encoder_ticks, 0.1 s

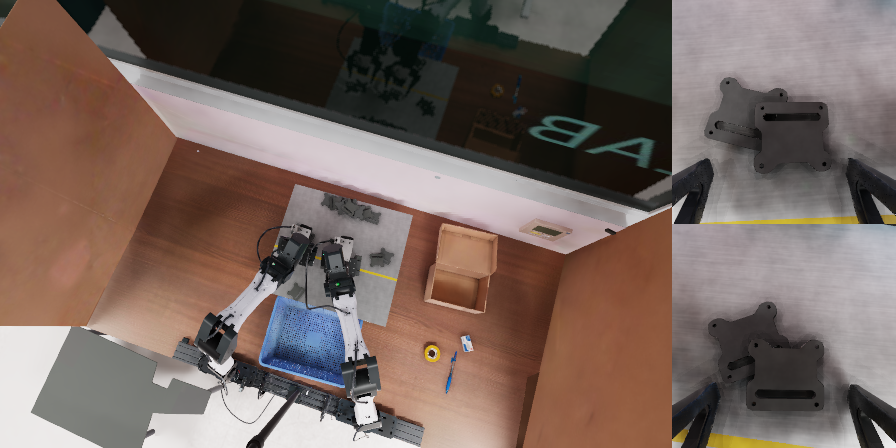R joints 29 121 101 -38 12 17, 480 -9 142, 56 9 -82, 16 -99 0, 84. L joints -18 109 84 -31 -11 -13, 475 137 142, 57 1 -82, 0 -100 -2, 85. Camera 228 -86 1475, 25 10 -96, 31 -95 -1
2382,3421,3198,1617,2184,2246,84,1845,3284,3003,1691,1924,1899,85

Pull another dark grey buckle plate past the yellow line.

2384,3420,3197,1622,2182,2263,85,1846,3286,3007,1688,1926,1898,85
